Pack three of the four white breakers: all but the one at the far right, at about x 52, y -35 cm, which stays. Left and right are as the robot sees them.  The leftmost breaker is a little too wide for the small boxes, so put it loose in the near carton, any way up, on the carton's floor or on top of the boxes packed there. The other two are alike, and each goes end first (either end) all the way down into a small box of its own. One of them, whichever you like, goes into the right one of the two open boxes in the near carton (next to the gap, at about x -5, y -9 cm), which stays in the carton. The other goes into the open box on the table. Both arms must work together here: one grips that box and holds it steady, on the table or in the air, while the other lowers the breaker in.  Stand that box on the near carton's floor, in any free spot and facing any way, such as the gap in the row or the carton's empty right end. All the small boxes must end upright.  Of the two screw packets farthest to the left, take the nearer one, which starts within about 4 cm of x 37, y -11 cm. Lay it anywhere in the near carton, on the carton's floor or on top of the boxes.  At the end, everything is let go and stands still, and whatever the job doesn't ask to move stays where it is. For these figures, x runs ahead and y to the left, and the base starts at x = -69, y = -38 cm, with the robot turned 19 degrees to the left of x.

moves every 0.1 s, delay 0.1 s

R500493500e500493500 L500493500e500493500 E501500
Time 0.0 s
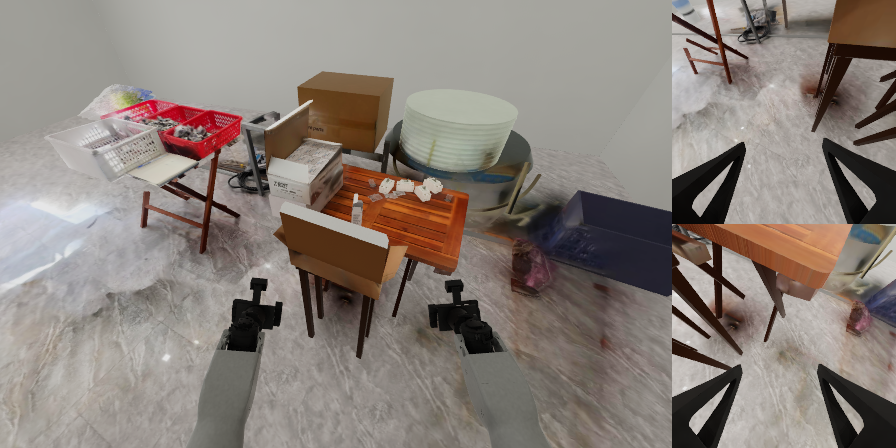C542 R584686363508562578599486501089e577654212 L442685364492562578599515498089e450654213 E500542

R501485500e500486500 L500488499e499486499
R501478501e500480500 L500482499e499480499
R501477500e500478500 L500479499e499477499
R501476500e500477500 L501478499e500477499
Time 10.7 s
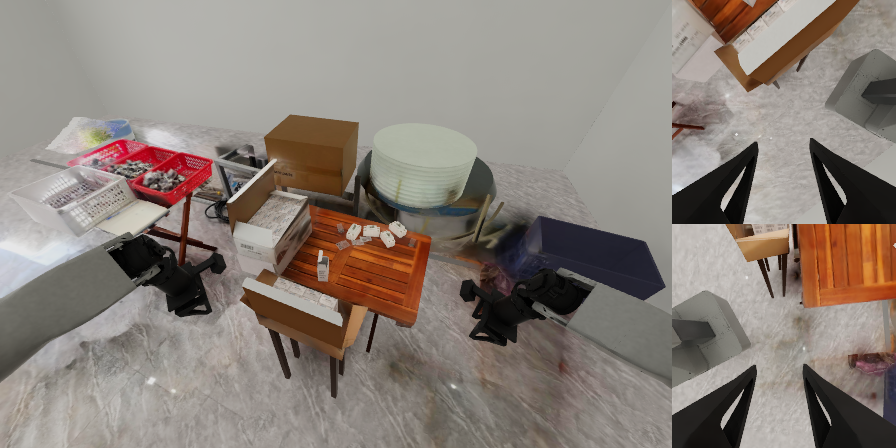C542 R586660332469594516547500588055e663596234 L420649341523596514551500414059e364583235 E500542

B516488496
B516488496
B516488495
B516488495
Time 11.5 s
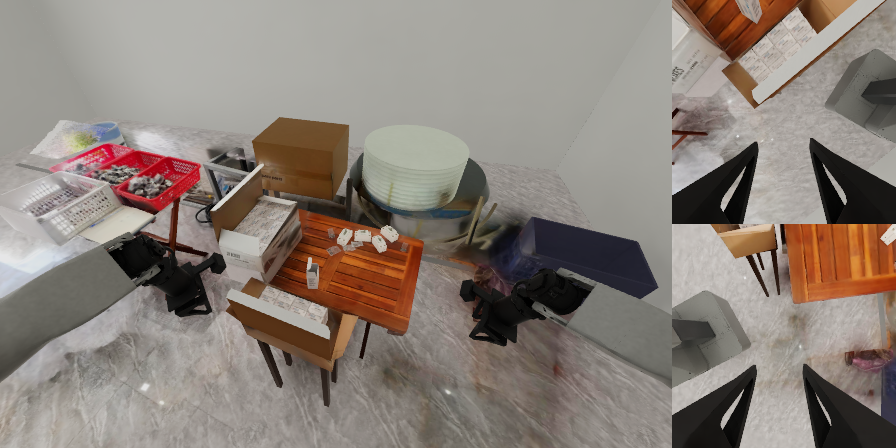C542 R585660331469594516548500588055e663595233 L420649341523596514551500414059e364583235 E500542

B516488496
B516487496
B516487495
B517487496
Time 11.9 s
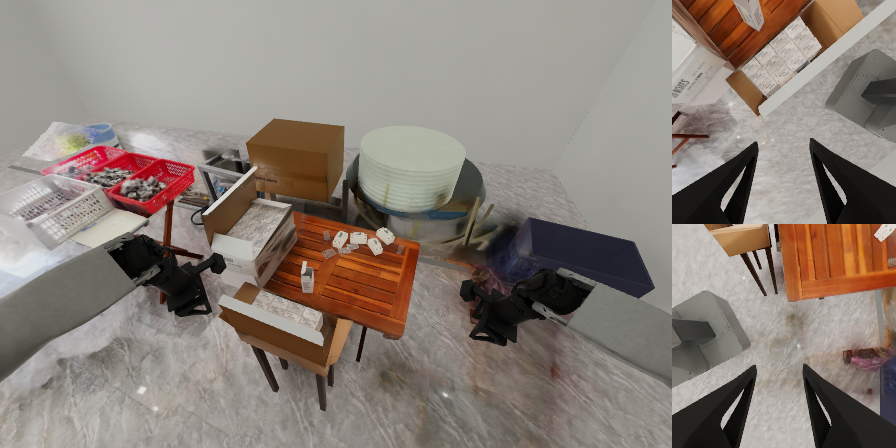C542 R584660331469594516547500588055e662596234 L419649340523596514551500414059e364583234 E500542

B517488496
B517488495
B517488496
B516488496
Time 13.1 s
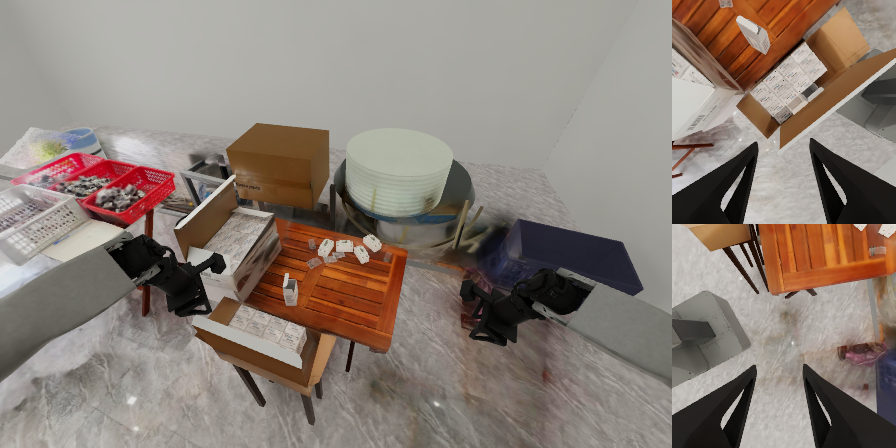C542 R584658331469594517548500588055e661593233 L419647341523596514551500414059e363581235 E500542

B516488496
B516488496
B516488495
B516488495
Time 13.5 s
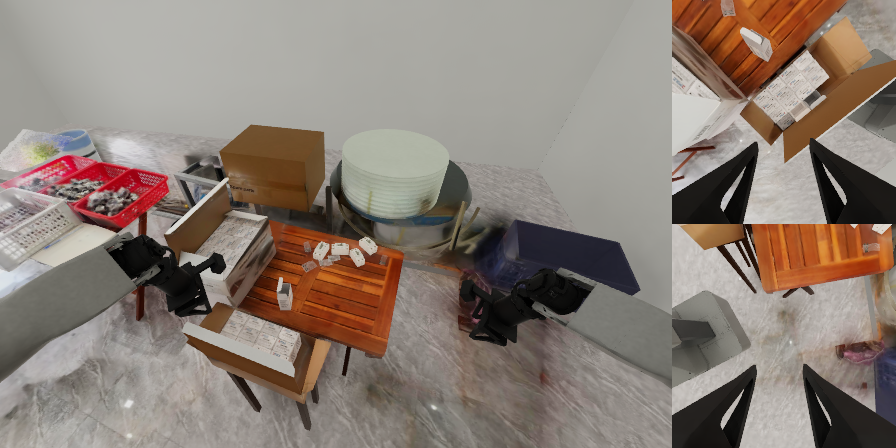C542 R590657329469594517548500588055e668593231 L425647339523596514551500414059e369581233 E500542

B517488496
B517488496
B517488496
B517488496
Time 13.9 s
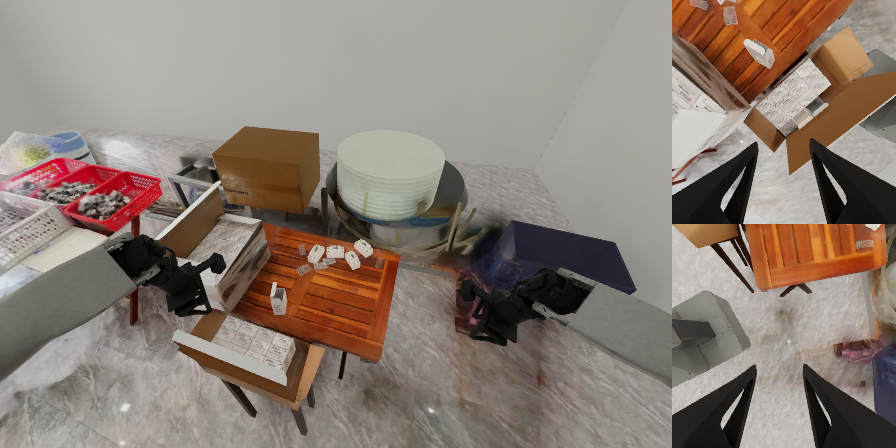C542 R587662333469594517548500588055e664598235 L421652344523596514550500414059e365585238 E500542

B516488496
B516488495
B516488495
B516488496
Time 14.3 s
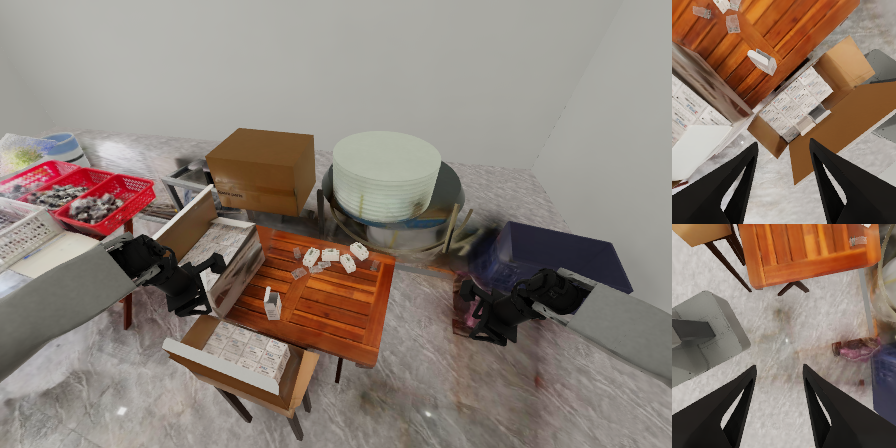C542 R585660335469594517548500588055e662596237 L419649345523596514551500414059e363583239 E500542

B517488496
B517488496
B517487496
B517487496
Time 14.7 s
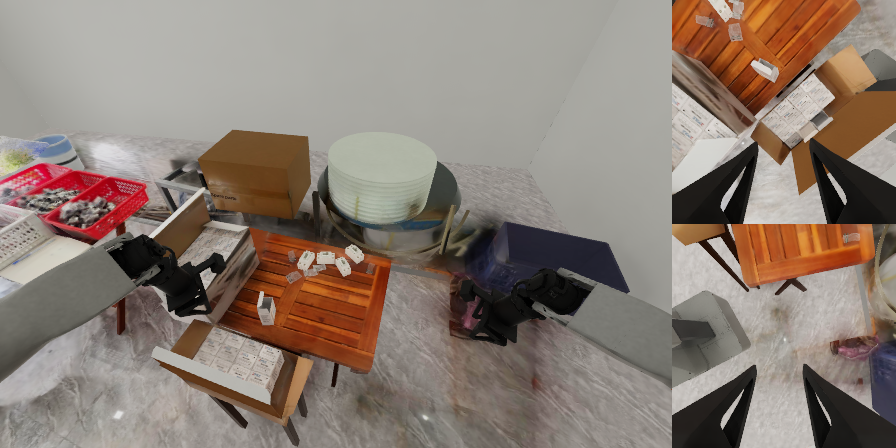C544 R581667327469594517548500588055e658603229 L415656337523596514551500414059e359590231 E500542

B516487496
B516488496
B516488495
B516488495
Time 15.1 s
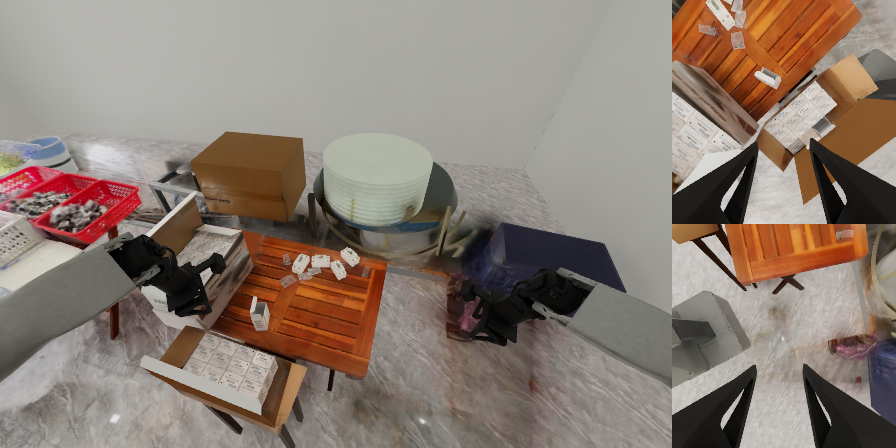C541 R587657333469594517548500588055e665593235 L422647343523596514551500414059e366580237 E500542

B517488496
B517488496
B517488496
B517488496
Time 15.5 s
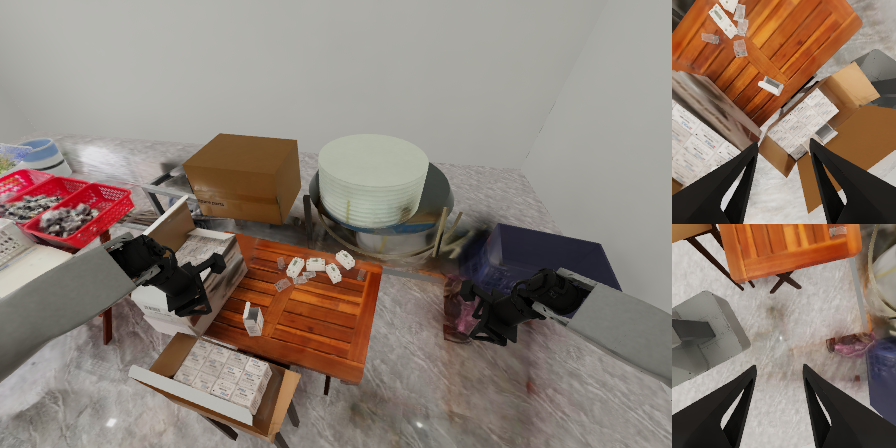C542 R584660333469594517548500588055e662596235 L419649343523596514551500414059e363583237 E500542

B516488496
B516488496
B516488496
B516488496
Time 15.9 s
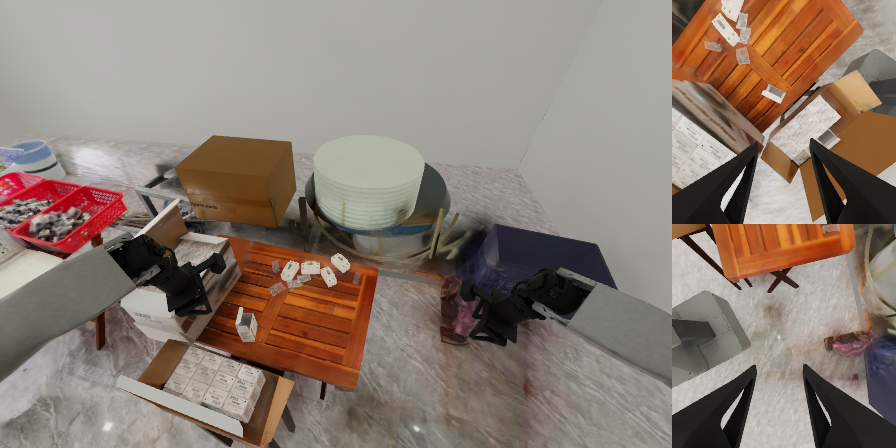C542 R584661332469594517548500588055e662597234 L419650342523596514551500414059e363584236 E500542

B517488495
B517488495
B517488496
B517488496
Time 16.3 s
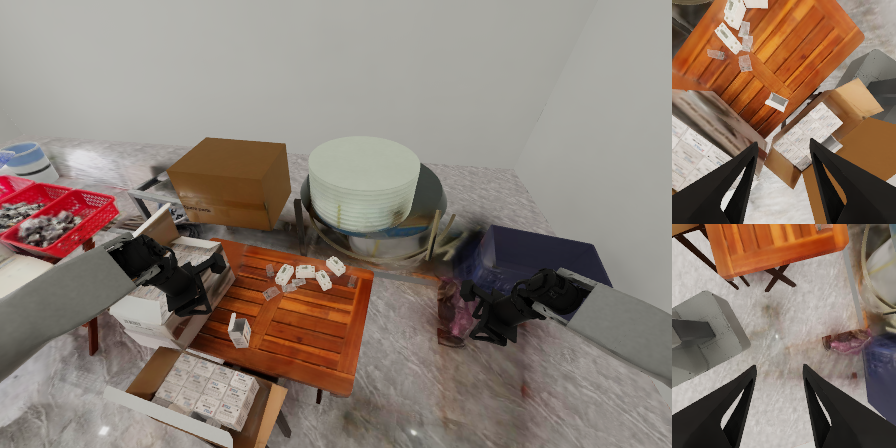C542 R584660332469594517548500588055e661596234 L419649344523596514550500413059e362583238 E500542

B516488496
B516488496
B516488495
B513491497
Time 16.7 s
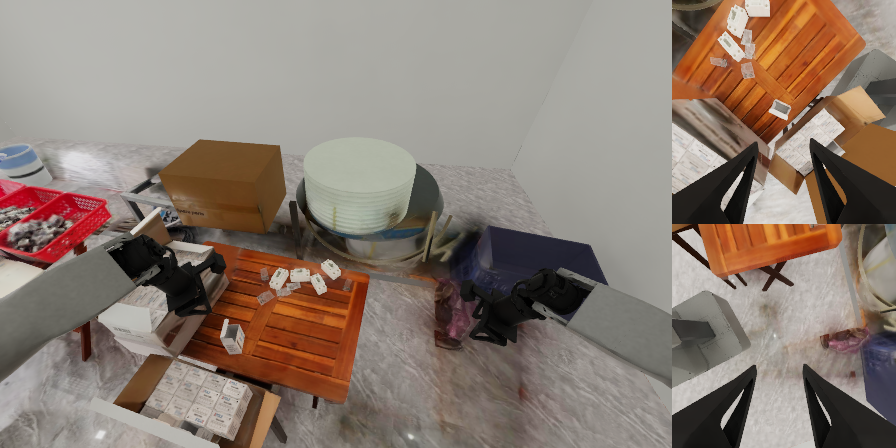C541 R585659333469594517548500588055e662595235 L420648344523596514550500414059e363582238 E500542

B509494498
B505497499
hold
hold
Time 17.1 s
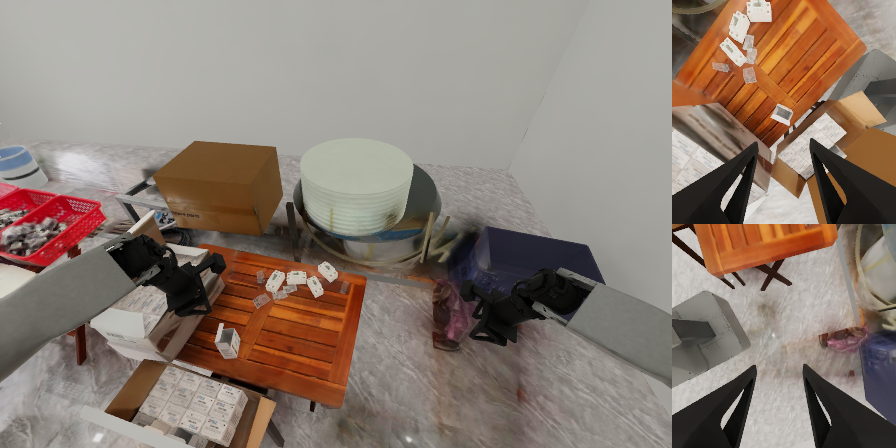C542 R585664326469594516547500588055e663600229 L420653336523596514551500414059e364587230 E501544

hold
E544634
E544634
E523593
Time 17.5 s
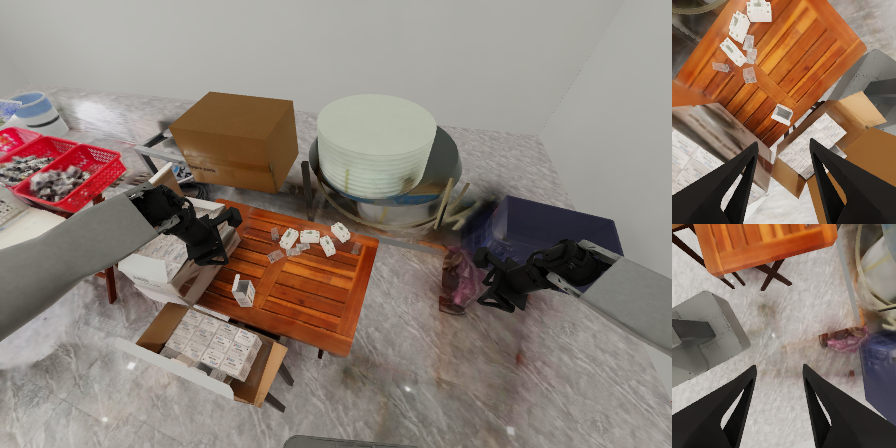C550 R591657324470594519554500584055e662593221 L427647346524596512544500410059e364580245 E505552

E500525
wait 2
B506499500
B511499500
B516498500
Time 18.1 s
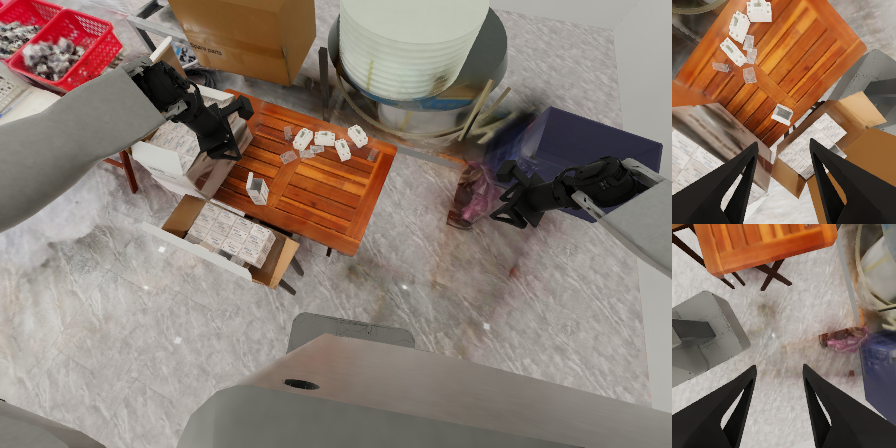C569 R598655317472594521561500579055e659591208 L437644352525596510536500407059e364578257 E509569

B519498500
B520498500
B520498500
B520498500
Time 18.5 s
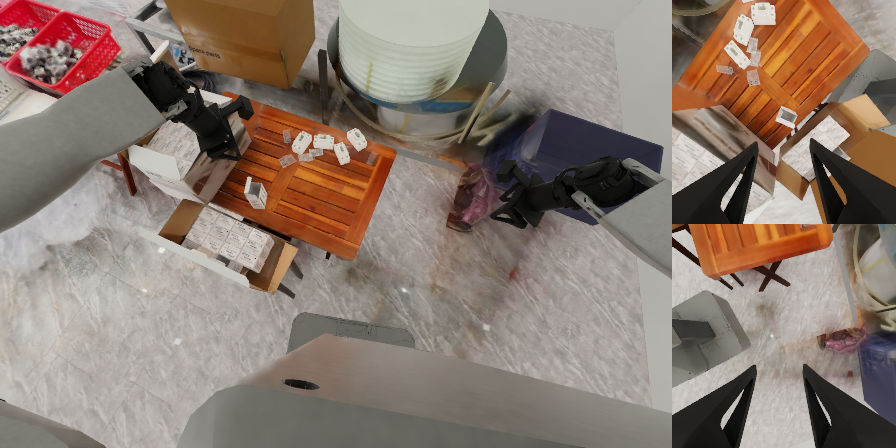C569 R597654322472594521560500580055e659589214 L434643355524596510538500407059e364577259 E509569

B520498500
B520498500
B520498500
B520498500
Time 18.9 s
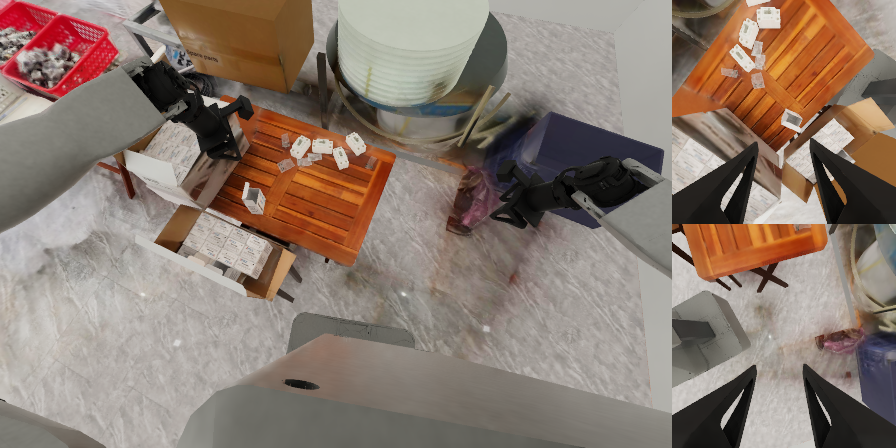C569 R599653318472594521561500579055e660589210 L437642354525596510537500407059e365576258 E509569

B520498500
B520498500
B520498500
B520498500
